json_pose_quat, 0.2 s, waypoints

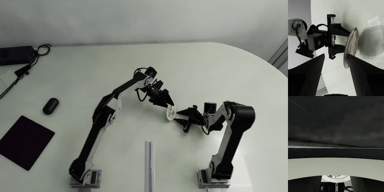R 316 -169 11, 40 78 -48, -89 45 -1, 40. L 337 -118 101, -40 -78 -48, 23 43 -87, 46. Camera -106 8 897, 53 1 -85, -1 -100 -1
{"right": {"position": [0.316, -0.169, 0.011], "rotation": [0.438, -0.452, 0.731, 0.262], "gripper": 0.040}, "left": {"position": [0.337, -0.118, 0.101], "rotation": [0.117, -0.205, -0.837, 0.494], "gripper": 0.046}}

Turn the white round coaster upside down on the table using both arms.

{"right": {"position": [0.314, -0.169, 0.008], "rotation": [0.429, -0.451, 0.736, 0.266]}, "left": {"position": [0.337, -0.120, 0.093], "rotation": [0.103, -0.214, -0.867, 0.438], "gripper": 0.021}}
